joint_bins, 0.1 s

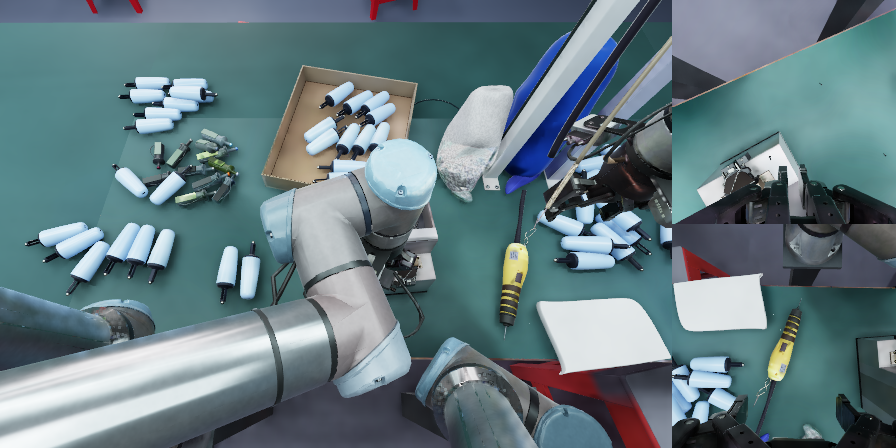R joints 56 -113 118 -93 -90 -34, 340 -390 261, 0 1 -100, 0 100 1, 87. L joints 21 -88 114 -116 -90 -44, 293 -66 153, 2 0 -100, 41 91 0, 13. Camera 86 0 757, 43 1 -90, 1 -100 -1

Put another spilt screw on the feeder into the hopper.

128 128 128 128 128 128 254 128 128 128 128 128 128 39
